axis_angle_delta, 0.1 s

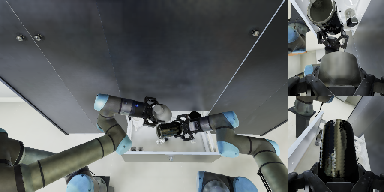R 302 -98 215, 16 74 -65, 90 16 40, 83. L 297 -18 398, 2 -94 -35, 99 -3 15, 82. Camera -50 59 977, 62 3 -78, 1 -100 -3

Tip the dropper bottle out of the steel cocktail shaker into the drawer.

right position: -0.1 0.1 0.3; rotation: 0.88 0.44 0.18 11.1; gripper: 4.3
left position: -0.4 -0.4 -0.8; rotation: 0.28 0.89 0.35 0.2; gripper: 4.3
